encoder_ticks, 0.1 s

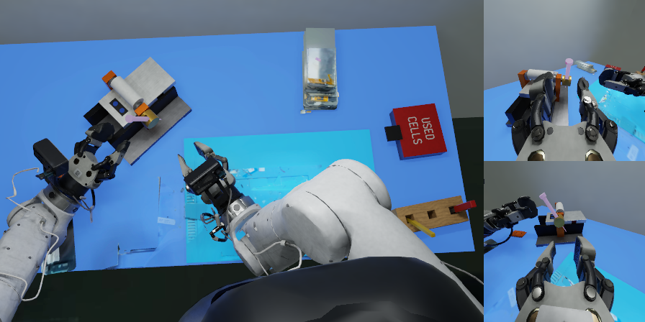R joints -175 117 99 -85 88 12 -84, 459 86 108, 88 47 -6, 48 -88 0, 35. L joints 37 -50 2 -47 37 -34 69, 511 222 133, 59 -78 21, -81 -58 11, 42. Camera 191 26 1005, 25 -5 -97, -19 -98 0
55,3383,3179,1080,3049,2186,1097,35,2474,1482,2075,1517,2474,1661,2827,42

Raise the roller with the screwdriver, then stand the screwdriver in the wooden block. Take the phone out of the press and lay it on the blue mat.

55,3383,3179,1080,3049,2186,1097,35,2473,1564,2067,1395,2375,1635,2703,44
